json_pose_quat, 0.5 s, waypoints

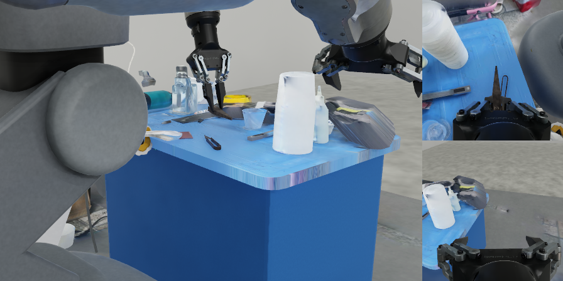R 299 -345 165, 79 18 -58, 23 -97 0, 103. L 393 40 73, -15 -34 -93, -92 40 0, 17. Camera -372 -649 295, 71 65 -27, 68 -74 0
{"right": {"position": [0.299, -0.345, 0.165], "rotation": [0.052, -0.882, -0.102, -0.456], "gripper": 0.103}, "left": {"position": [0.393, 0.040, 0.073], "rotation": [0.159, 0.539, -0.820, 0.105], "gripper": 0.017}}

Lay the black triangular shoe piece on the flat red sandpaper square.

{"left": {"position": [0.387, 0.115, 0.067], "rotation": [0.151, 0.583, -0.790, 0.113], "gripper": 0.000}}
